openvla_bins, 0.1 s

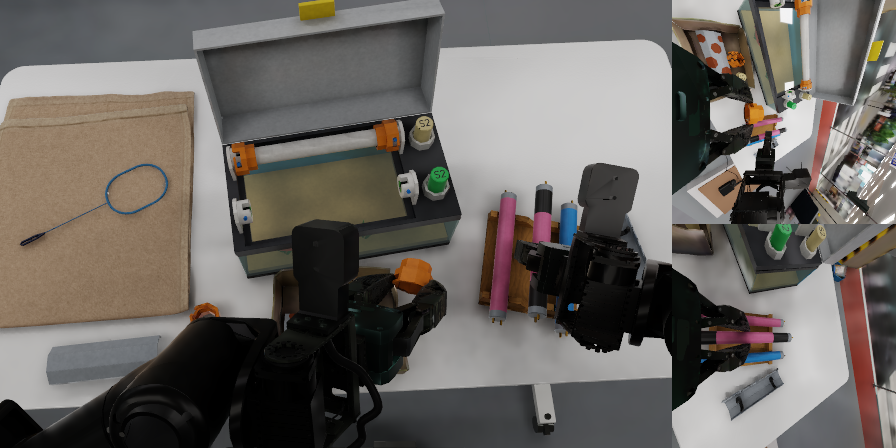R 288 38 805, 11 -13 99, 98 18 -8, 24. L 86 68 650, 48 -28 83, 88 10 -47, 41. Camera 824, -1 -41 -91

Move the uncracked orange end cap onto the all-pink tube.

128 128 128 128 128 128 49 128 128 128 128 128 128 98
